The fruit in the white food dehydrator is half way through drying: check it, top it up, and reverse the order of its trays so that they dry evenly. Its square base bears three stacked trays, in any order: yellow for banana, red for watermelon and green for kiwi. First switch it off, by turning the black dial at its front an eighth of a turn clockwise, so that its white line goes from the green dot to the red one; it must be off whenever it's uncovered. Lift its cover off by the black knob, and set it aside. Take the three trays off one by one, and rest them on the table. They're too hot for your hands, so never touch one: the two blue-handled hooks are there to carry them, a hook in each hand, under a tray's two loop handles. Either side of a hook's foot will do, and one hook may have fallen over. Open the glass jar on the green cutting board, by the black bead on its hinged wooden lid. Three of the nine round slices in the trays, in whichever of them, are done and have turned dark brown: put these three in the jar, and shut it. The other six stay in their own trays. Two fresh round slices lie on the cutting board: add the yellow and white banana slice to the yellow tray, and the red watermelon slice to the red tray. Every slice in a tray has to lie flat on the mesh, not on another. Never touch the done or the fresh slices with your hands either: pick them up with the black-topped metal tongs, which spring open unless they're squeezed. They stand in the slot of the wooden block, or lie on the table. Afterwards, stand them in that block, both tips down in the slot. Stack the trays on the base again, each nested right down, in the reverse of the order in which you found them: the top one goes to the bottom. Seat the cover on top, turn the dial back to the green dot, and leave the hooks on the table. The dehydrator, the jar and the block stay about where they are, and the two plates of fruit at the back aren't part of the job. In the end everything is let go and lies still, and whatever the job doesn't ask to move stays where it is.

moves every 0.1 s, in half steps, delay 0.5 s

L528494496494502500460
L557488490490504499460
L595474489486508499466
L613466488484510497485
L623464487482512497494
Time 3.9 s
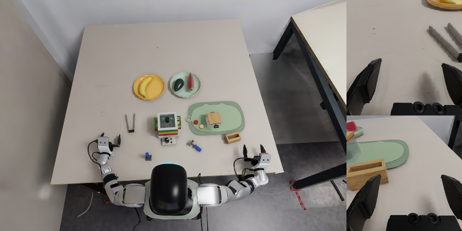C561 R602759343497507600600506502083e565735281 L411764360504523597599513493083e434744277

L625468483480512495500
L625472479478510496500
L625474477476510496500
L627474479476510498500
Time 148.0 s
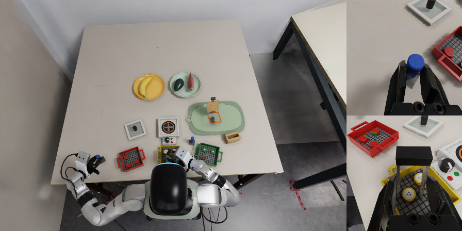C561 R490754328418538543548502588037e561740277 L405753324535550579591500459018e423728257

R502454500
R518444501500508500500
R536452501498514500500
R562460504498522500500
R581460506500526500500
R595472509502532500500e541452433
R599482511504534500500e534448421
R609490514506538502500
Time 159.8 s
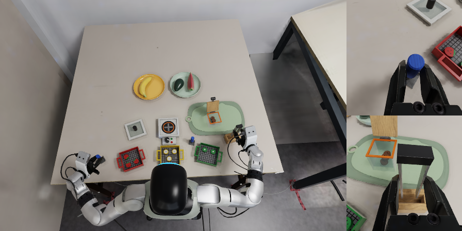C561 R579744358473537589596501529030e575719274 L405753324535550579591500459018e423728257

hold
hold
hold
R498506500
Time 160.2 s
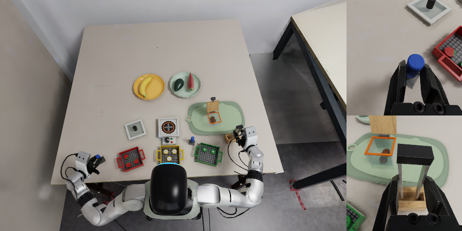C561 R579745358473538588596502528030e575719274 L405753324535550579591500459018e423728257

R498510502498504500500
R498508502
R498506500
R500516498
R500528498
R502538500
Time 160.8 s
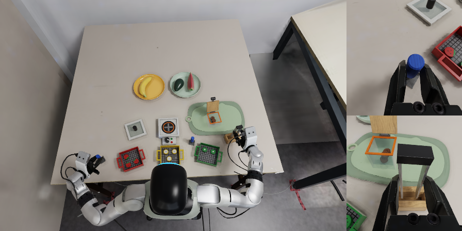C561 R579745358473538588596502528030e575720274 L405753324535550579591500459018e423728257

R500538502
R500538500
R502536500
R502522500
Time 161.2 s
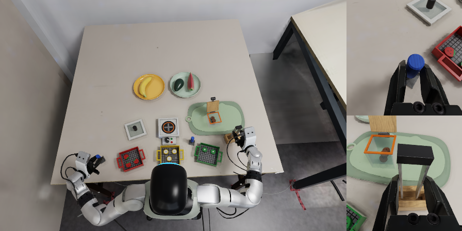C561 R578747358474539589596502527030e574721274 L405753324535550579591500459018e423728257

R500512500
R500508498
R500508498
R500508498
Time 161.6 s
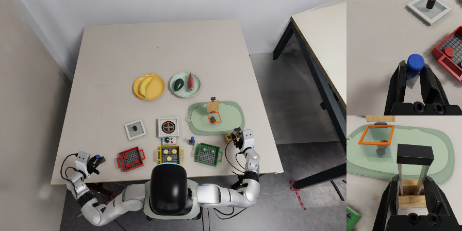C561 R579754358475539589596503526030e573724275 L405753324535550579591500459018e423728257

R500506498
R498506498
R498506498
R500506498
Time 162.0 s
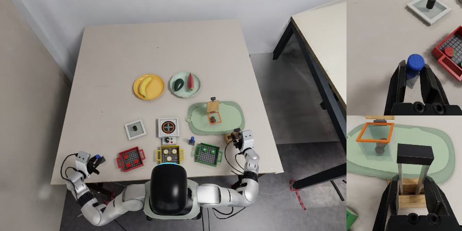C561 R579755358474538589596502527030e572725276 L405753324535550579591500459018e423728257

R500506498
R500506498
R500506498
R500506498
